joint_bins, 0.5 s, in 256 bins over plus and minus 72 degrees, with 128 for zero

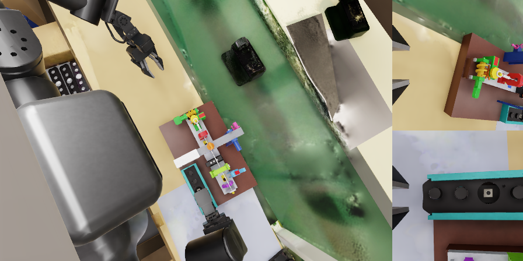R joints -33 -66 89 -145 -4 82 28, 171 -251 94, 0 -4 -100, 100 -4 0, 25. L joints -62 96 -113 -113 30 -7 -29, 239 334 151, 17 -59 -79, -96 -27 0, 38. Camera 192 -67 973, 8 16 -98, 88 -48 0

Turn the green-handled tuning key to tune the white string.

141 103 108 130 108 90 115 58 134 123 118 134 153 112 138 91
